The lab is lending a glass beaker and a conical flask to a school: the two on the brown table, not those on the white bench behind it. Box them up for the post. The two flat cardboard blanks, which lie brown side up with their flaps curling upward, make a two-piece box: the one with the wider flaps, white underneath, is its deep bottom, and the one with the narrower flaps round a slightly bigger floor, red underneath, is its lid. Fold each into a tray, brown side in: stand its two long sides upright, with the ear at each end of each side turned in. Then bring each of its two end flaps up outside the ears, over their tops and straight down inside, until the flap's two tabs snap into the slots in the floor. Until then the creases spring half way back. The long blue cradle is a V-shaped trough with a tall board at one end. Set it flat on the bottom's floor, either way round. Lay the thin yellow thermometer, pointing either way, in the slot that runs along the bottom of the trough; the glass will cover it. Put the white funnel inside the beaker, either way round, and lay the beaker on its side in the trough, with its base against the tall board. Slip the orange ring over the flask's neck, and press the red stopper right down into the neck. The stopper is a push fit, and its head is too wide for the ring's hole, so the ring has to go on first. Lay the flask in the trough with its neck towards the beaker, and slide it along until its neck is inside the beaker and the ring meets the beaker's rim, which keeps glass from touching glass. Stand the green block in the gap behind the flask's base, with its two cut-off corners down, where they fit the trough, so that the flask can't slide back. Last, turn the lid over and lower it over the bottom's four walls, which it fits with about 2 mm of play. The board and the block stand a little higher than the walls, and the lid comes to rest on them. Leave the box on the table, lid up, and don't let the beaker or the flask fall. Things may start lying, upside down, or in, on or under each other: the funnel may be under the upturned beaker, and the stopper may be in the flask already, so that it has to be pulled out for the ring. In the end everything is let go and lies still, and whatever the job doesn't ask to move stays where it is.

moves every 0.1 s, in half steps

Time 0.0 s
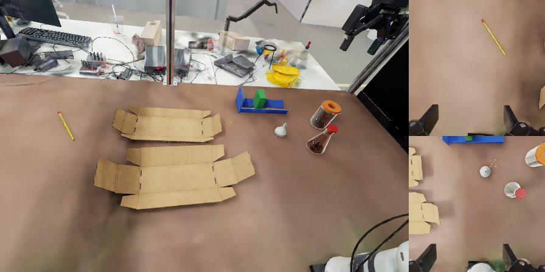C550 R611559387497599488599504510087e626508279 L359574377491599485599510507087e364512269

R479518488502508501500
R459536474503516503500
R438550462505524504500
R445542460504522501500
R443542453506524502495
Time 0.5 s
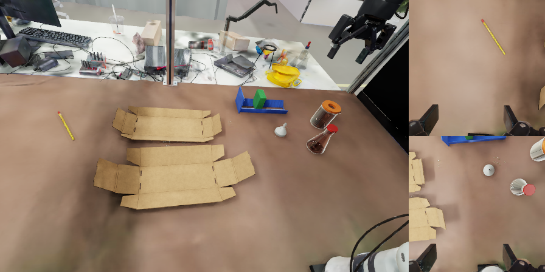C550 R604566384496599489600504501087e626507275 L359574377491599485599510507087e364512269

R441544449507526504495
R437552445507528504495
R450542451506524502500
R448544449506524502500
R444546451506526505500
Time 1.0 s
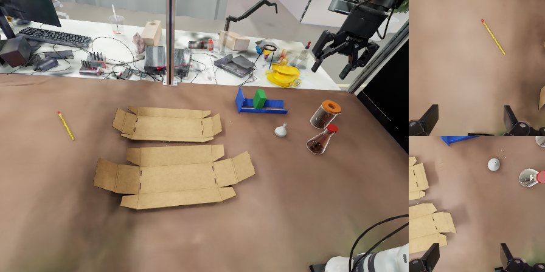C550 R594574378493600493599506487081e626506266 L359574377491599485599510507087e364512269

R437554448506530505500
R449544455506524505500
R449544452507524504495
R446546453507526504495
R440550447507530504500
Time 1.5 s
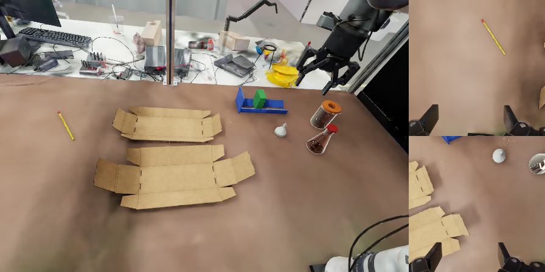C550 R583583371491600497596508472076e625506259 L359574377491599485599510507087e364512269

R450542454505524504500
R450544454505524504500
R447544454506526505500
R440550453507530504500
R452542458506524502500
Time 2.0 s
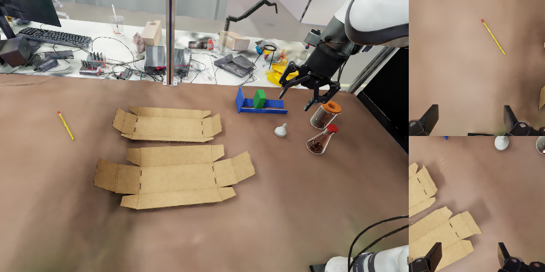C550 R573592364489599501591511459076e625507253 L359574377491599485599510507087e364512269

R450544456506524502494
R448544457505526504494
R440550453506530505495
R454540459505524504500
R452542458505526504500
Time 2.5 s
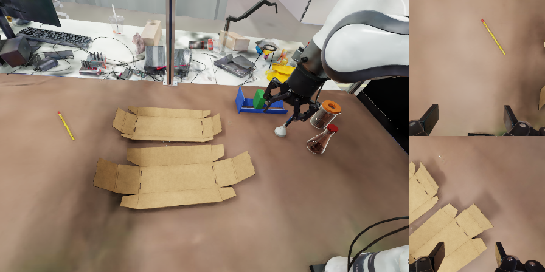C550 R562601358488599506584513447070e623508249 L359574377491599485599510507087e364512269

R449544458506528505500
R442550454506530505500
R452542460506524502500
R452544458506524502495
R449544461505526504495
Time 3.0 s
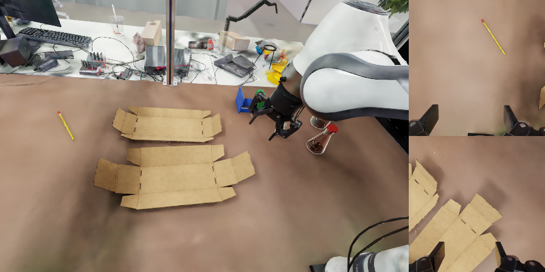C550 R552610351488599511575516436067e622508247 L359574377491599485599510507087e364512269

R442550457505530504495
R452542463505524504500
R450546464505524504500
R444550464503526505500
R437558461503528505500
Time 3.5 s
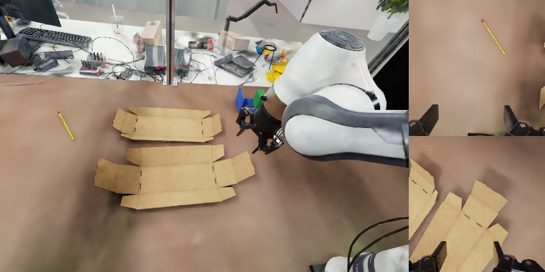C550 R543618344488598517564520426065e619509246 L359574377491599485599510507087e364512269

R449550468502524504500
R449552471500524503494
R449552476503526503494
R442558476503528503500
R453550479502524501500
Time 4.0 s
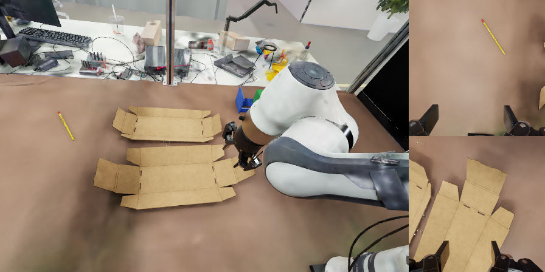C550 R532627337489597521552524418059e614509249 L359574377491599485599510507087e364512269

R449552476502524501500
R444554477503526503500
R435558472503528503500
R441546477501522506500
R435544475499522507495
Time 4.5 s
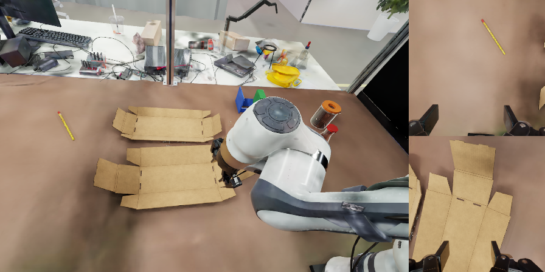C550 R524637331493596527539527412058e608509255 L359574377491599485599510507087e364512269

R431544477499524507495
R425548472499528507500
R431536474496524507500e439520511
R432532475499524507500e428528477
R443532478502522504500
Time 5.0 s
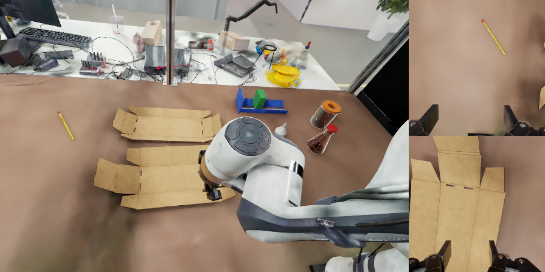C550 R513644324492596526527527408054e600511260 L359574377491599485599510507087e364512269

R456532487504520501500
R467530496507518498500
R472526503507514498500e441534446
R475520505506512499500e449532452
R476516506506510499500
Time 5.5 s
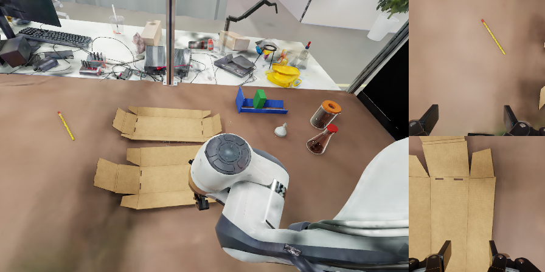C550 R508649321494596528518528406054e592515253 L359574377491599485599510507087e364512269

R479514506506508499500
R479514506506506499500
R479514503504506498500
R482510506503506500500
R486508507503506500500
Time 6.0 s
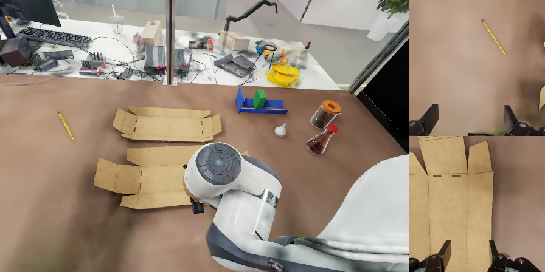C550 R506651320495595530516530406054e588518249 L359574377491599485599510507087e364512269

R491504508e481516482
R491502508e484512484
R492502506
R491500505
R495500503
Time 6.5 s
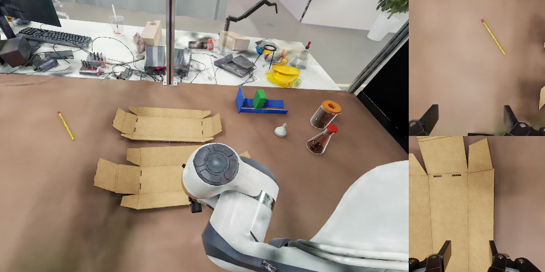C550 R505651321495595531514531406054e587519248 L359574377491599485599510507087e364512269

R496502502
hold
hold
hold
hold
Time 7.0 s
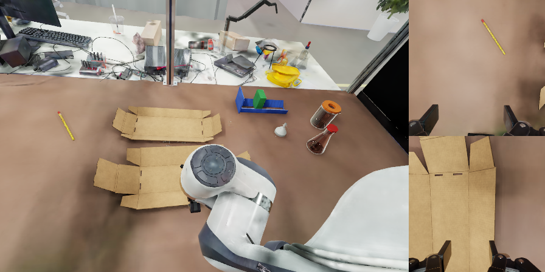C550 R505651321495595531514532406054e585520247 L359574377491599485599510507087e364512269

hold
hold
R501528498
R501558498
R500572503
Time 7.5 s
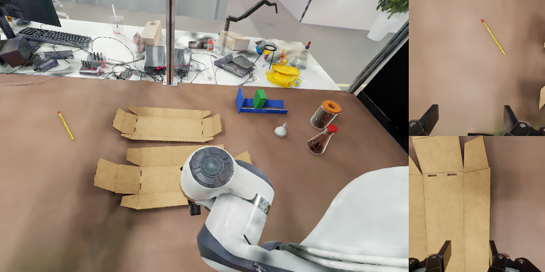C550 R505655320496596529514529405054e584521248 L359574377491599485599510507087e364512269

R497576510
R496570515
R491560514
R490544512
R490534512
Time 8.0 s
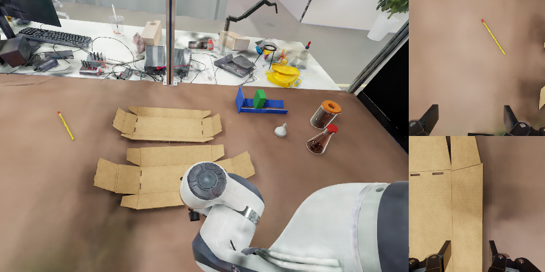C550 R506667320498596529514529405054e576527248 L359574377491599485599510507087e364512269

R488526511
R488522511
R491520511
R491518511
R491518511e481520495
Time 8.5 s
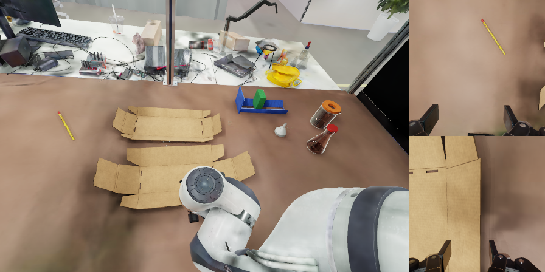C550 R506672320498596529514529405054e573530249 L359574377491599485599510507087e364512269

R490518510e481520495
R490514510
R490508510505498504500
R491502511505498504500
R491498511503500505500
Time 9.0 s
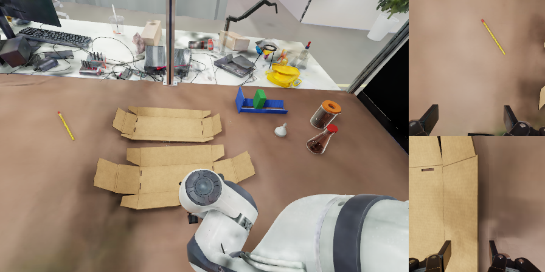C550 R506674320498596529514529405054e571532248 L359574377491599485599510507087e364512269

R491498511503500505500
R492498509
R494498508
R497500503
hold
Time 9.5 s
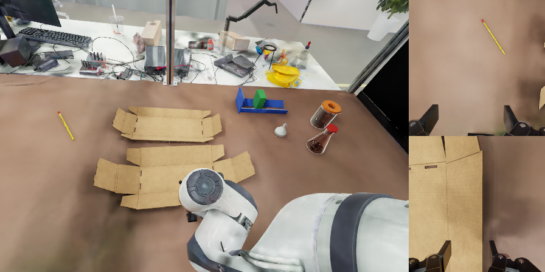C550 R505674321496595530514531406054e571532248 L359574377491599485599510507087e364512269

hold
hold
R503500497500500500483
R504500495500500500483
R504502493500500500471
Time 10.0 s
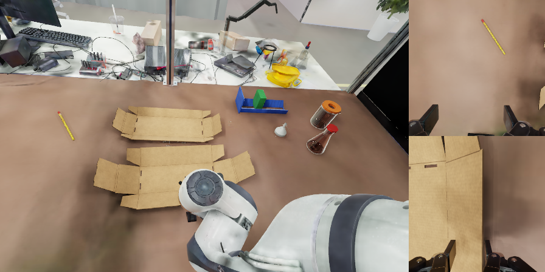C550 R504674321495595531514531406039e571532248 L359574377491599485599510507087e364512269

R505502491500500500481
R505502491500500500486
R505500494500500500492
R507490498496500499490
R509480505491500495491
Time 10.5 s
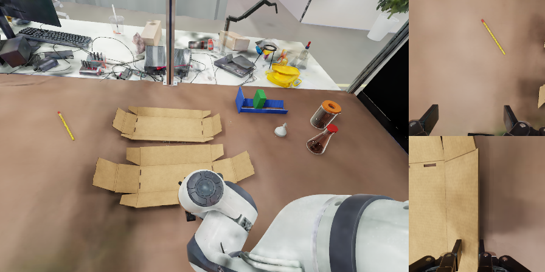C550 R503673321494595531514531406025e571532249 L359574377491599485599510507087e364512269

R508472509488500495484
R509466515484502494486
R509468518478502492486
R510472519474500491489
R509478518471500491489
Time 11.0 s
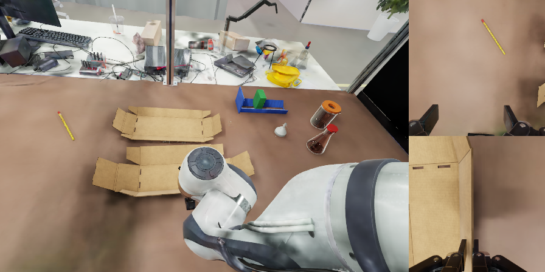C550 R503667327494597524514525404010e573528255 L359574377491599485599510507087e364512269

R508486512469500490493
R509494502469500490494
R507496501471500491500
R507498495475500492500
R508500491479500493500
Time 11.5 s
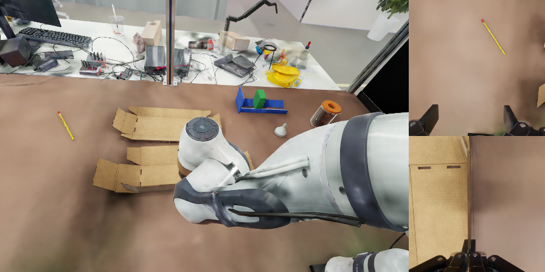C550 R503666332497599511514512402004e574527263 L359574377491599485599510507087e364512269

R506498492482500493500
R505498497482500493490
R504498501482500493496
R505496504482500493496
R505498504487500494496
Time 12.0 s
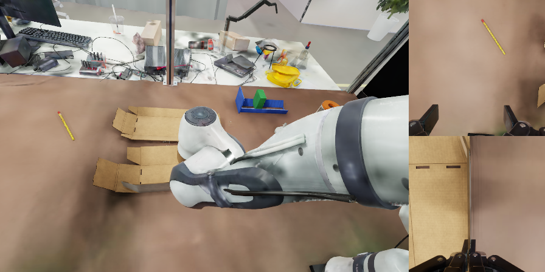C550 R503665333498600504514504401004e574527267 L359574377491599485599510507087e364512269

R504500501491500495496
R504502495494500495496
R502502491494498495496
R502502491494498495496
R502502491494498495496
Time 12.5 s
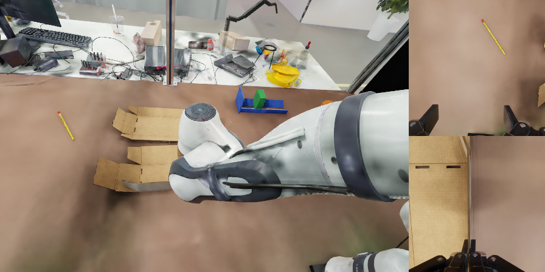C550 R503665333499600502515502401004e574527268 L359574377491599485599510507087e364512269

R502502494495500496496
R503502497
R503502497
hold
hold
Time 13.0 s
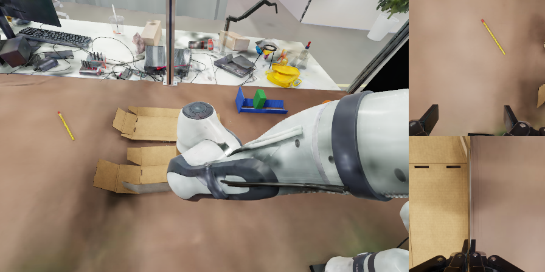C550 R503665333500600500515500401004e573528268 L359574377491599485599510507087e364512268

R501504498 L521516487503510497492
R501508498 L542534475504520495492
R500512500 L562548460506528492495
R502512501 L554538459505524494500
R502514501 L556538451507526495492
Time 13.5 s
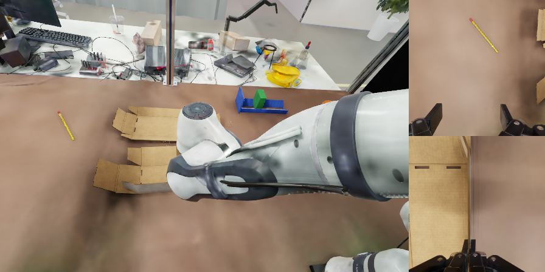C550 R503665332500600500514499401004e573528269 L366580375493599487600507496078e365510265

R502518501 L557538446508530494492
R502522501 L566546443509534492495
R502524501 L551536448508526494500
R502524501 L551538448508526494493
R502524501 L553540448509528492492
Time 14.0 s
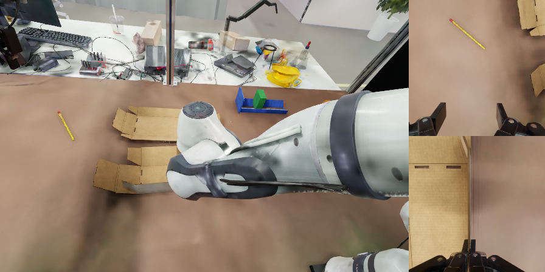C550 R503665333500600499515499401004e573528269 L376588369494599491598504480067e368508256

R502524501 L563548446510532490494
R502524501 L550538453508526494500
R502524501 L552538450508526494492
R502524501 L555540449509530492492
R502524501 L565546447510532490492
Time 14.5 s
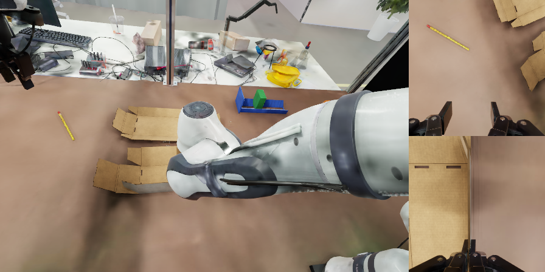C550 R503665333500600499515499401004e573528269 L387597362498600495593500463055e370507248

R502524501e485514490 L551536454508526494500
R502524501e485514490 L551536451508526494493
R502524501 L552538452509528492493
R502524501 L562544450509532489495
R502524501 L549534457506526492500
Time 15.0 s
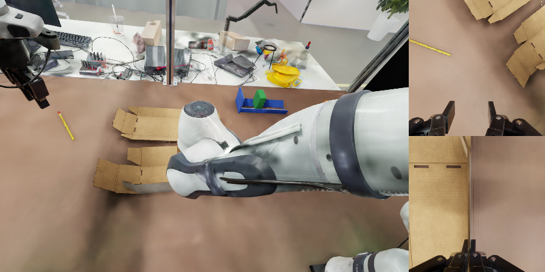C550 R503665333499600498515498401004e573528269 L397605355502600498585497448048e371506243

R502524501 L551536454508526494492
R502522501 L555538455509528492492
R502524501 L565544450510532490495
R502524501 L550534458509526492500
R502524501 L550536456508526494492
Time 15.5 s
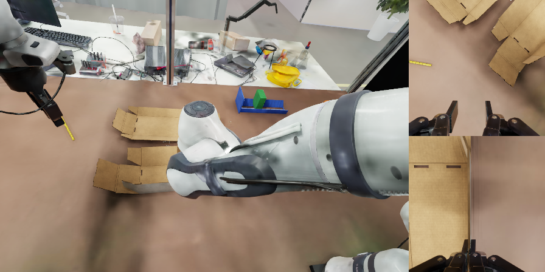C550 R503665333499600498515498401004e573528269 L408613348506600500575496434039e372506239

R502522501 L551538457509528492492
R502524501 L561544452509532492495
R502524501 L549534460508526494500
R502524501 L550536458508526494492
R502524501 L553536458508528491492
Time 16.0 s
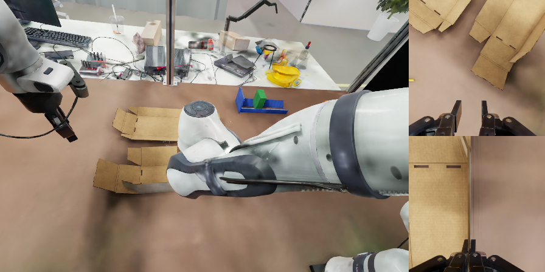C550 R503665333499600498515498401004e573528269 L418621342510600502563496423027e373506238

R502522501 L562542453509532489495
R502524501 L549534460508524491500
R502524501 L552538460506526492493
R502524501 L556542461508528494492
R502522501 L564548457508532491494
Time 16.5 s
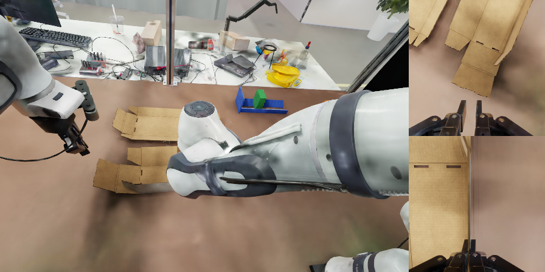C550 R503665333499600498515498401004e573528269 L428628335515599504549496413017e373506237

R502524501 L554540467506526492500
R502524501 L555544465505526491492
R502524501 L558548465506528492492
R502524501 L565552463505530491492
R502524501 L554544467504524493500
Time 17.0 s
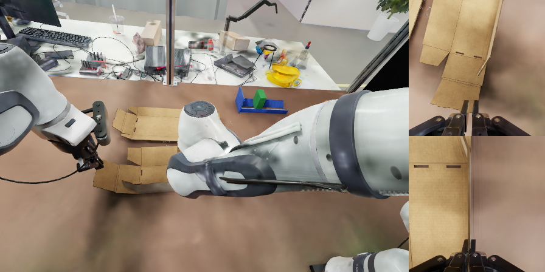C550 R503665333499600498515498401004e573528269 L438636328519598505533498406009e374506241

R502524501 L550540471504522493493
R502522501 L543534476505520494493
R502524501 L539530478505518494495
R502524501 L535528480504516495500
R502524501 L530524483502514494500
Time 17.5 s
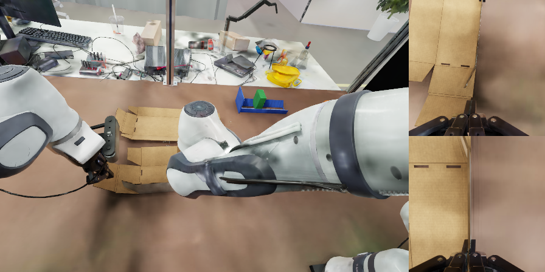C550 R503665333499600498515498401004e573528269 L445642324523597504523499403002e376507245

R502522501 L526520485502512494500
R502524501 L523516488503510497498
R502524501 L520516488503508497498
R502524501 L520514488503508497498
R502522501 L520514488503508497498
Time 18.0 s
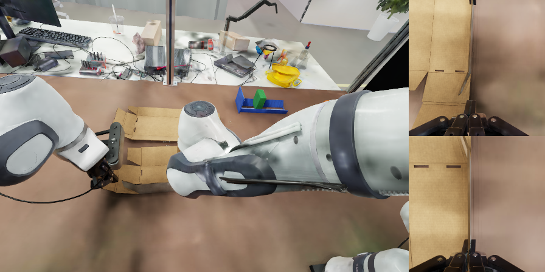C550 R503665333499600498515498401004e573528269 L448644322524597504517500402002e377507247

R502522501 L516512490503506497498
R502524501 L512508492
R502524501 L508506494
R502522501 L507504495
R502522501 L505504497
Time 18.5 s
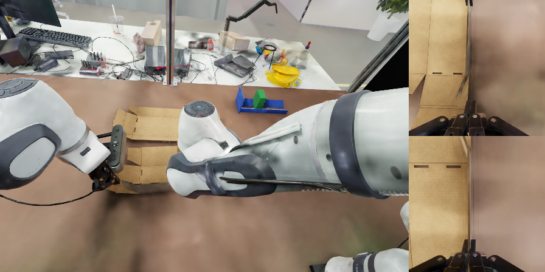C550 R503665333499600498515498401004e573528269 L449645321525597504516500401002e378507248

R502524501 L505502497
R502524501 L505502497
R502522501 L503502497
R502524501
R502524501
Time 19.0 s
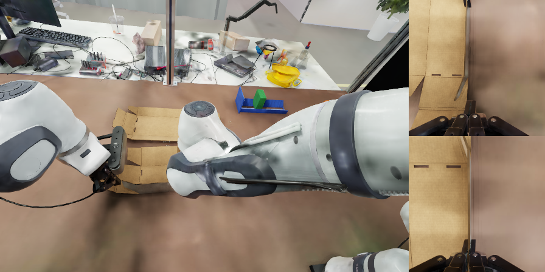C550 R503665333499600498515498401004e573528269 L449646321526597504515500401002e378507249

R502522501
R502522501
R502524501 L500526503
R502524501 L499550504
R502522501 L501574506
R502522501 L501590506
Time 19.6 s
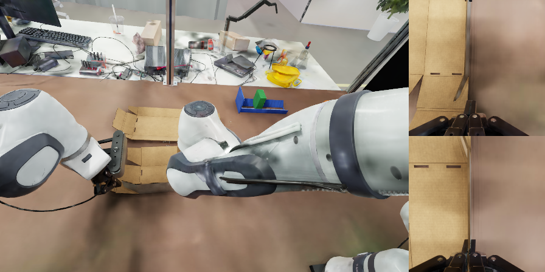C550 R503665333499600498515498401004e573528269 L449652321525597505515501401002e380509254

R502524501 L504594508
R502522501 L505596509497502500498
R502522501 L508568509
R502524501 L510540510
R502522501 L513514534
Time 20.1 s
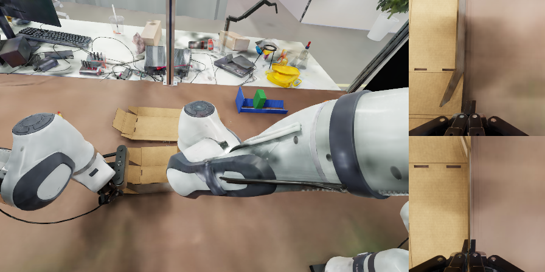C550 R503665333499600498515498401004e573528269 L448665320525597504515500401002e384514267

R502522501 L512500554
R502522501 L518496567
R502522501 L522498568
R502522501 L533502561
R502522501 L542504556
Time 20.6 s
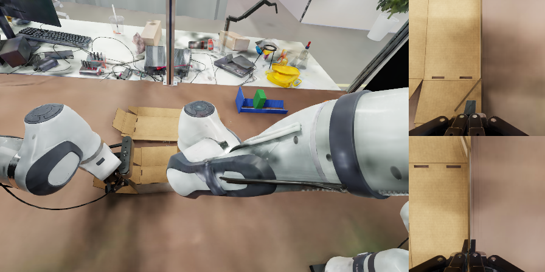C550 R503665333499600498515498401004e573528269 L451665330526596506514502401002e385515271

R502522501 L537504541
R502522501 L527504527494498501498
R502522501 L505470507494498501498
R502522501 L488436493495498503498
R502522501 L485426521
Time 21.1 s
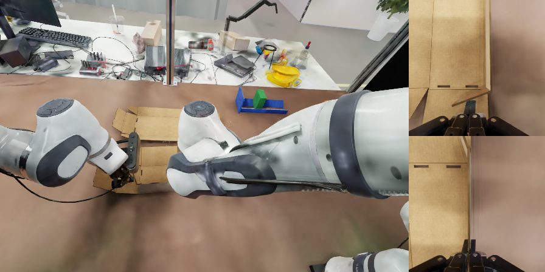C550 R503665333499600498515498401004e573528269 L454663333526596505513501401002e386517273

R502522501 L485426550
R502522501 L490444578
R502522501 L493468596
R502522501 L496488598495498503498
R502522501 L501502602495498503498
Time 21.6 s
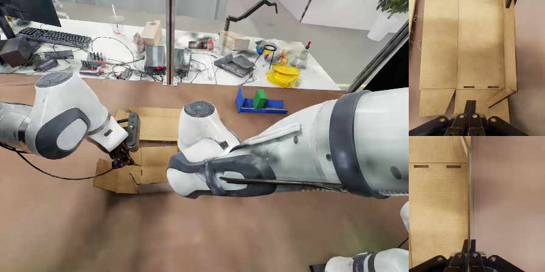C550 R503665333499600498515498401004e573528269 L453655346527596506513503401002e383516272

R502522501 L506510606493498502498
R502522501 L507512607493498502498
R502522501 L508512610495498503498
R502522501 L508512613495498503498
R502522501 L506510612495500503498
